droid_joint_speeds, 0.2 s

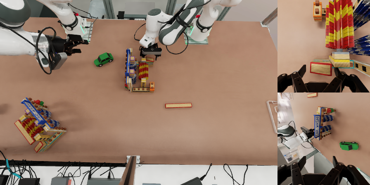R joints -3 -1 13 -116 41 88 -16, 403 -264 373, -46 59 -66, 10 -71 -70, 82. L joints -11 20 -45 -138 49 149 -98, 284 103 76, 22 1 -98, 0 -100 -1, 88. Camera 839 24 935, -32 0 -95, -1 100 0

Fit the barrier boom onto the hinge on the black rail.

[0.01, -0.02, 0.01, -0.04, -0.01, 0.05, 0.05, 0.07, 0.03, -0.06, -0.05, -0.02, -0.08, -0.01, 0.05, 0.00]
